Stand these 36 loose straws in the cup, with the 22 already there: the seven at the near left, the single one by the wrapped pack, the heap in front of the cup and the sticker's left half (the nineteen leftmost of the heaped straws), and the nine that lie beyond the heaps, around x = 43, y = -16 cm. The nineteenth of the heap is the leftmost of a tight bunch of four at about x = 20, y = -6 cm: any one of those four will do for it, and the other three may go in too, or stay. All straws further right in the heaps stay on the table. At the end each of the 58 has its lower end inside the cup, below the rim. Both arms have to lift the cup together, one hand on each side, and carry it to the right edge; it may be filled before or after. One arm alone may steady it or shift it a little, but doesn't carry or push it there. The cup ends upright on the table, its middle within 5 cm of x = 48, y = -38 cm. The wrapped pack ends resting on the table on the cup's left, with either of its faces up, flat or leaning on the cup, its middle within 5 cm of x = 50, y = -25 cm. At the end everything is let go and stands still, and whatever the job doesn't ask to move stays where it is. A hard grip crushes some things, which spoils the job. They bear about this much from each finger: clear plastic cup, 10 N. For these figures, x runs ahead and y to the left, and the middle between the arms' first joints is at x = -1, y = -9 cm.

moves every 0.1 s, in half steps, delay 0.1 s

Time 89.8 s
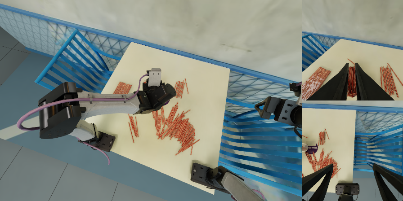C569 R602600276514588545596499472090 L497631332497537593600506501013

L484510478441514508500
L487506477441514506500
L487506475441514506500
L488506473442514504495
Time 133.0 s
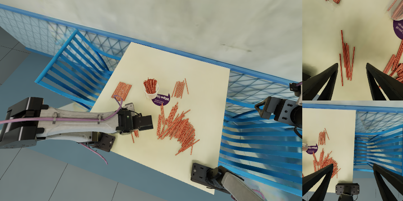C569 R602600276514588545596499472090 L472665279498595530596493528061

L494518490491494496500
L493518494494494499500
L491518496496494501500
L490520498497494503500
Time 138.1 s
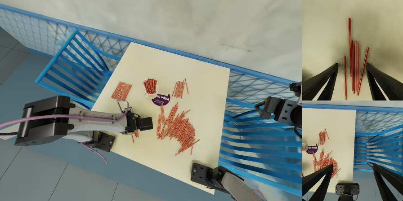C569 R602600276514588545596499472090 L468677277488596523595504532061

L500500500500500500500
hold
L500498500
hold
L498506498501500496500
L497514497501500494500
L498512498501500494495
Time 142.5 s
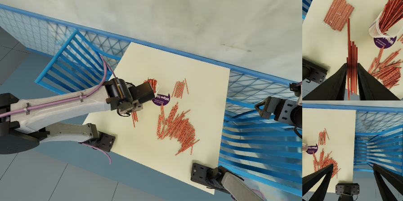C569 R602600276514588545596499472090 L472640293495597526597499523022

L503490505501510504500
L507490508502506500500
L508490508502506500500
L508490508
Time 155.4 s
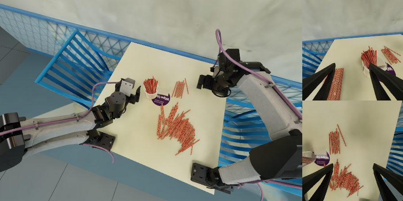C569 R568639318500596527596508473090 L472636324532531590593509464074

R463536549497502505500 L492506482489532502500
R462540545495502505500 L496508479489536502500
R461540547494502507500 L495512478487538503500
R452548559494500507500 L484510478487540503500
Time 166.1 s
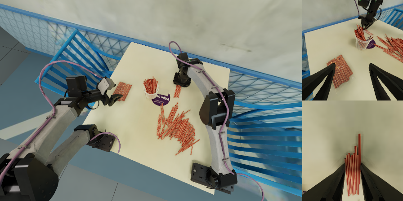C569 R544676345505599516596500472033 L453641317571551549558499418074

R508526481490500498495
R507510485492500500507
R507492487495500503500
R506474489500500500500
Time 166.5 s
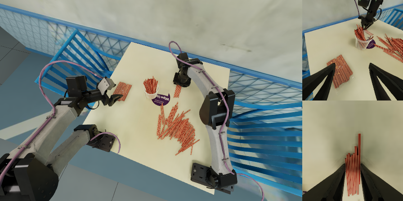C569 R544676345505599516596500472032 L453641317571551549558499418074

R505456489504500499500
R505436489509500498500
R508416493513502497500
R503416503515500497500
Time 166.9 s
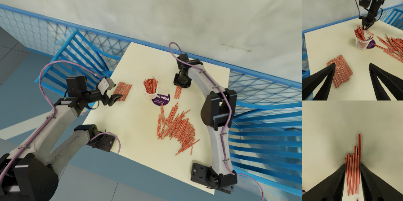C569 R545676342506599514596499472032 L453641317571551549558499418074

R499418514518500500500
R496420520518500500500
R495422521518500502500
R495420523520500502500
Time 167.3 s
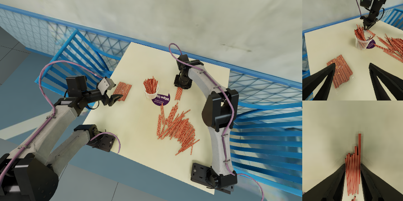C569 R546676340508599513596496472032 L453641317571551549558499418074

R495420523520500502500
R495420523520500502500
R494420525520500502500
R494420525520500502500
R494420525520500504500
R494420525520500504500
R494420525520500504500
R494420525520500504500
R494420525520500504500
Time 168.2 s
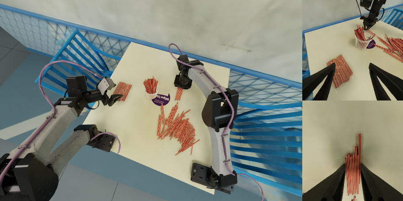C569 R546676340508599513596496472032 L453641317571551549558499418074

R495424523518500504500
R496440520516500503500
R497464514510500502500
R498484508
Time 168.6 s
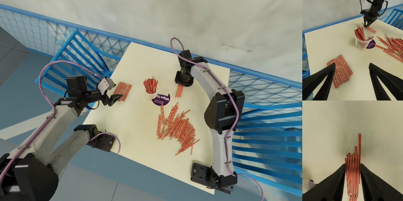C569 R546667342506598520596500472032 L453641317571551549558499418074

R501494506
R501494506
R499494506
R499494506
R499494506
R499494506
R499494506
R487466505512494501500
R474440505522486501500
R461406502534478501500
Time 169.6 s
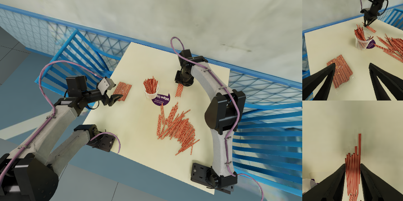C569 R545666342506598521596500472032 L453641317571551549558499418074

R451382510544472504500
R447376517550468505500
R448382521552468505500
R447398519551468503500
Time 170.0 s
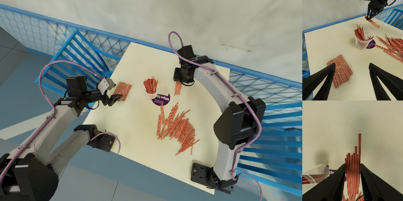C569 R538649340500592539599506486032 L453641317571551549558499418074

R441408518549468502500
R429414517551468503500
R420416517551468503500
R415426516550470505500
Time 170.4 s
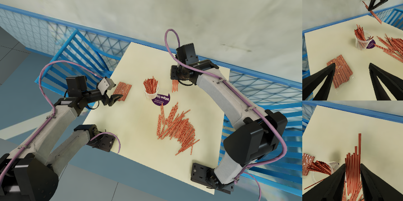C569 R527634339490580559599509506032 L453641317571551549558499418074

R414430518550472505500
R433446518542478505500
R431450518542480505500
R425450516544480506500
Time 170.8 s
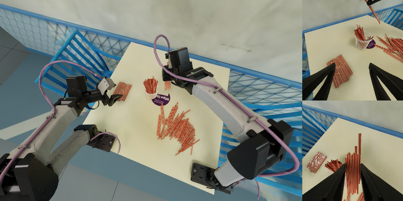C569 R516629339481570568598508519032 L453641317571551549558499418074

R428452513540480505500
R420448511542478505500
R418442511545478508500
R436450511540484507500
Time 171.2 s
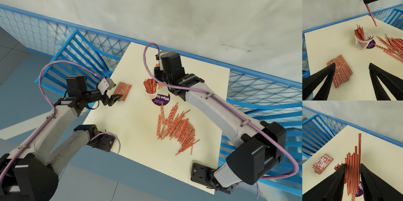C569 R503625338471558576594505532032 L453641317571551549558499418074

R439454509537484508500
R441454510537486508500
R452476506537488508500
R461496500535490510500
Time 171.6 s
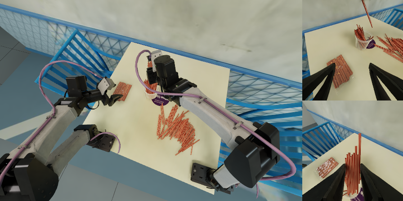C569 R495622338464548580592503540032 L453641317571551549558499418074

R480530496532494511500
R495538497532496513500
R498524502530498513500
R495512503528500512500
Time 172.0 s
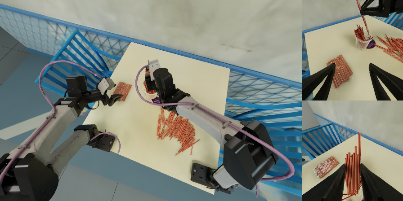C569 R494632334461541582590500543032 L453641317571551549558499418074

R492508507526500514500
R493522503520500511500
R494532501517498508500
R495530503513498505500
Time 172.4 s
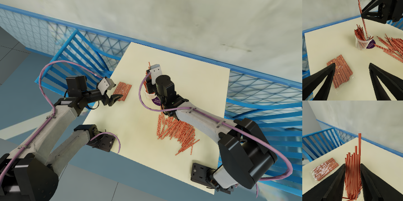C569 R494634333459532585590501543032 L453641317571551549558499418074

R496526501511498505500
R496522501511500505500
R496524499509500504500
R496532499507500504500
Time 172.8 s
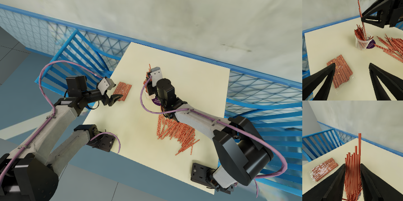C569 R494635333459529586590501543032 L453641317571551549558499418074

R496534499508498502500
R498532500506498501500
R498526500506498501500
R498518502
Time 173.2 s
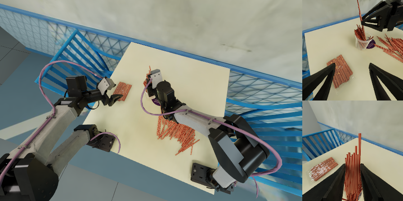C569 R494638333459528587590500543032 L453641317571551549558499418074

R496516501
R496518501
R498520502
R498520502
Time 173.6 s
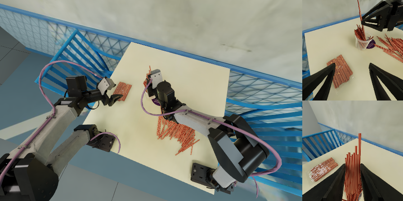C569 R494638333458527587590501543032 L453641317571551549558499418074

R498522502
R498522502
R498520502
R498522500
R498522502
R498522502
R498522502
R498522502
R498522500
R498518500
R498508500
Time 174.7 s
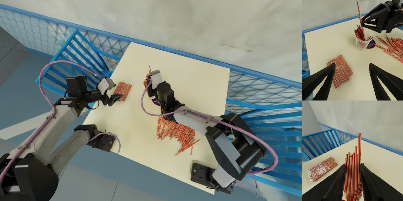C569 R494640333458527587590500543032 L453641317571551549558499418074

R496496501
R496498501
hold
hold
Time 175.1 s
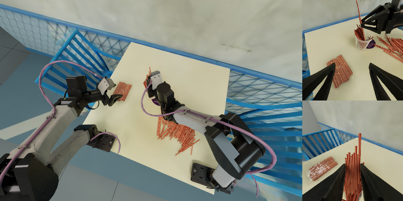C569 R494640333458527587590500543032 L453641317571551549558499418074

hold
hold
hold
hold
hold
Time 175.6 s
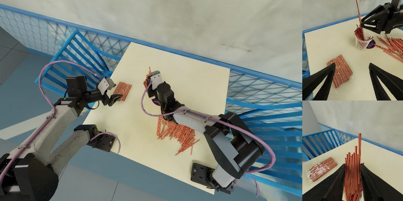C569 R494640333458526587590500543032 L453641317571551549558499418074

hold
hold
hold
hold
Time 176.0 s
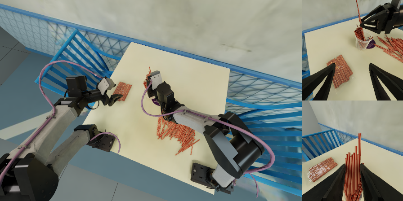C569 R494640333458526587590500543032 L453641317571551549558499418074

R500500498500500500514
R500500498500500500511
R500500500500500500506
hold
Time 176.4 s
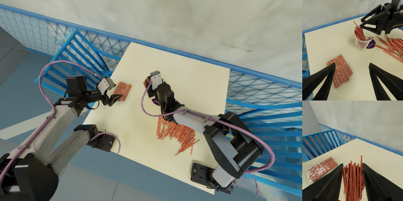C569 R494640333458525587590500543044 L453641317571551549558499418074

hold
hold
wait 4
R512488482495502503500
R522474464492502507500
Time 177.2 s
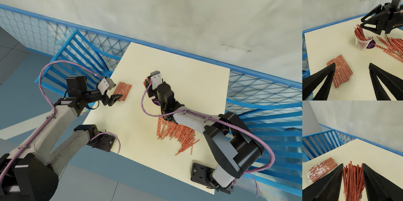C569 R494640333458525587590500543044 L453641317571551549558499418074

R531472462484504517500
R533456472479506532500
R530460492476510542500
R529482498470510545500
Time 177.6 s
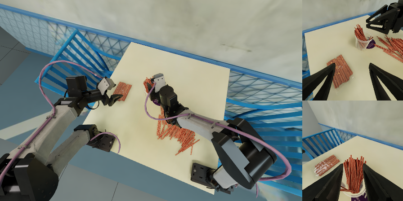C569 R497639328457529586590509542044 L453641317571551549558499418074

R534502505463510545500
R531508507463510545500
R527504506463510547495
R523502507465510548495
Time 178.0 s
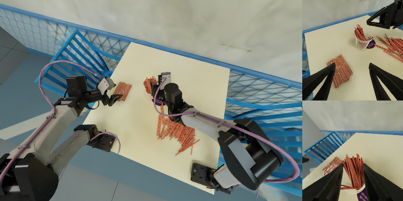C569 R502641329456534583588536532042 L453641317571551549558499418074

R523504507465508548494
R522504511465508548494
R522508511463508547494
R520510513463508547500
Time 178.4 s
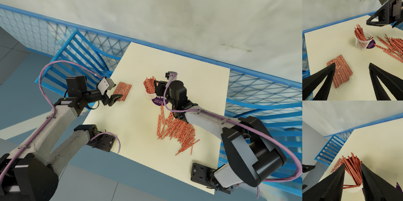C569 R506643331452537579579558520033 L453641317571551549558499418074

R518514512463508545500
R515516514463508545500
R515512516463508545500
R515508518463508547500
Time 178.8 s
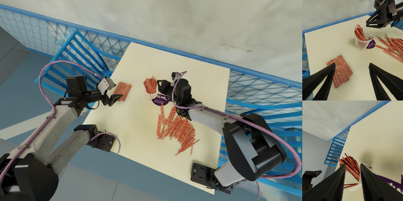C569 R509647332448541575565576504032 L453641317571551549558499418074

R516506520465508546500 L525514506503506495500
R515508518466508544500 L553526512506514491500
R510504512474506533500 L553528512506514491500
R506502511477504532500 L555530518506512489500
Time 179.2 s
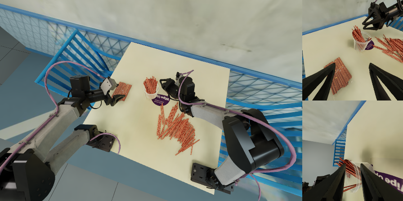C569 R512650334444542571551585490032 L458644317574550545553498415074

R505500513479504530500 L560522527513512487500
R509500516479506530500 L573524530518516485500
R507496516485504523500 L552514526515510489500
R506494518487504524500 L551506530519508488500
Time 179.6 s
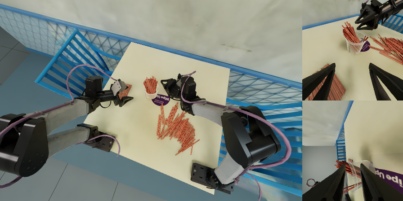C569 R513654334440543567538589476032 L470653318582546534542492410074

R504494519486504528500 L556508533521508486500
R508498520483506529500 L569528530518514485500
R507510522480508535500 L565540529517510487500
R503514523480508537500 L556532535521506486500
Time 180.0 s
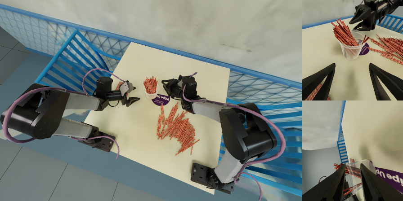C569 R514657335437543565527590466032 L479661320586542528535491407074

R501510523483506531500 L545510538523502487500
R492514519488504526500 L531498537523498489500
R486510519495504521500 L522494531523496491500
R481512520498504518500 L515502524516496493500
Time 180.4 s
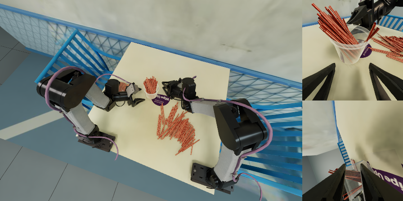C569 R514663336435542563516589457032 L484666322589537528532494405074

R484512517499504514500 L511510517511496496500
R486498517502502511500 L507504514509496498500
R484492515504500509500 L504498511509496498500
R486490515507500508500 L502496509506496499500
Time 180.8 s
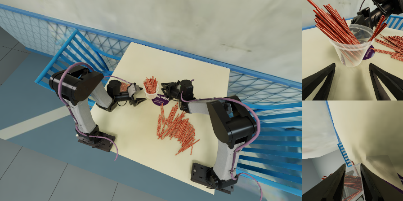C569 R512668337434541563511588453032 L486667324589535529532497405074

R487494513505500505500 L500500508
R485498511 L501502506
R485498513 L501502506
R487498513 L499504504
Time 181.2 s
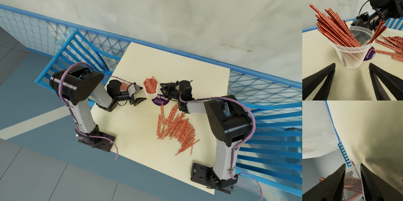C569 R510670337433540562510588454032 L486666324590533529532498405074

R491496512 L499504504
R497492514 L499504504
R499486514506502501500 L499504504
R499486514506502501500 L499504504
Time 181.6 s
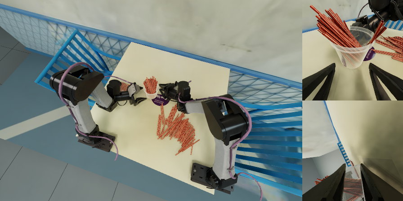C569 R510671337432540562509588454032 L486666325590533530532498405074

R499486514 L499504504
R499486514 L500504502
R499488514 L500504502
R499488514 L500504502
R499488514 L498504502
R499488514 L498504502
R499488512
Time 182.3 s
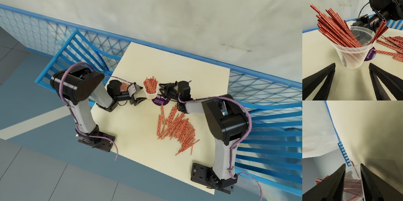C569 R509670338432539562509589454032 L486667325589534530533499405074

R500490510
R500492508
R500492508
R500492508
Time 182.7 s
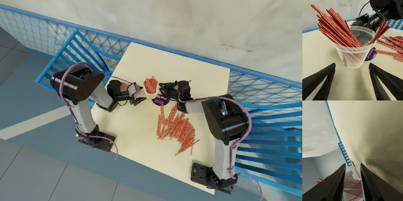C569 R509670338432539563509589455032 L486667325589534531533499406074

R500492508
R500492508
R501494506
R501498504
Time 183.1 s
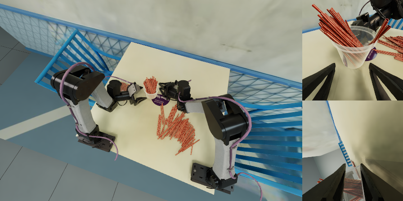C569 R509669339432538563509589456032 L486667325589534531533499406074

hold
hold
R492498498 L510500500
R485496495 L518496504
R477494493 L523494505
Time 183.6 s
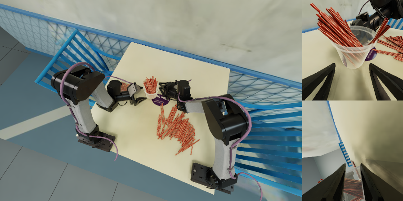C569 R509669339433538563509589456032 L487667325589534531533499406074

R477492491 L524492513
R485492495 L517492516
R488486497 L515490516
R490482498 L513490515
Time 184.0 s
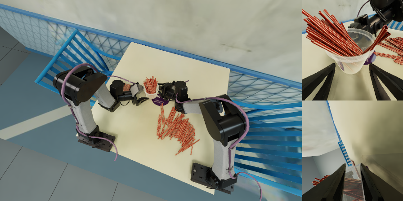C569 R505669337432538563509589455032 L490666325589534530532499405074

R488478497 L513486513
R488474497 L514480511
R489474495 L510480508
R489474495 L510480508
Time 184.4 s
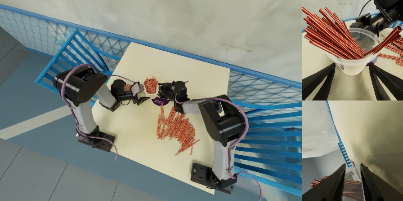C569 R505670338434539564509589455032 L491667326588536531534498406074

R489474495 L508480508
R489474495 L509480506
R489474495 L509480506
R489474495 L509480506
R489474495 L509480506
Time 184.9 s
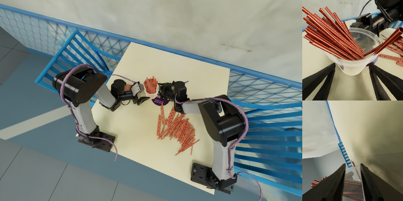C569 R505670338434539564509589455032 L491667326588536531534498406074

R489474495 L509480506
R489478495 L509480506
R489482495 L508480508505502497500
R489484495 L508480508507502495500
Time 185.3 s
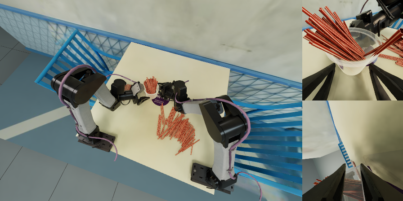C569 R505668338435540565509589454032 L491667326588537531534497406074

R489484495 L508482508507502495500
R489484495 L508480508507502495500
R489484495 L508480508507502495500
R489484495 L508482508507502495500
